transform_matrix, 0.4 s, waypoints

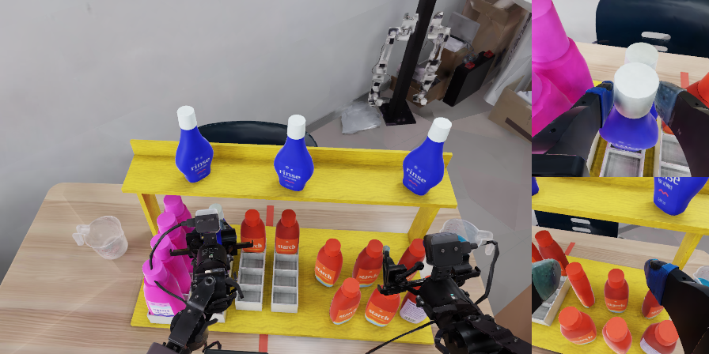R 303 -248 325, 93 22 -30, 23 -97 0, 67. L 416 121 201, 93 16 -34, 17 -99 0, 32. Camera -79 -25 940, 65 4 -76, 5 -100 0
right matrix: 0.290 0.234 0.928 0.303 0.074 -0.972 0.222 -0.248 0.954 0.005 -0.299 0.325; gripper: 0.067
left matrix: 0.332 0.169 0.928 0.416 0.062 -0.986 0.158 0.121 0.941 0.005 -0.338 0.201; gripper: 0.032

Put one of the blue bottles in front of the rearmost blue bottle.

right matrix: 0.289 0.246 0.925 0.303 0.081 -0.969 0.232 -0.249 0.954 0.008 -0.300 0.325
left matrix: 0.343 0.164 0.925 0.417 0.064 -0.986 0.151 0.120 0.937 0.007 -0.349 0.185; gripper: 0.000
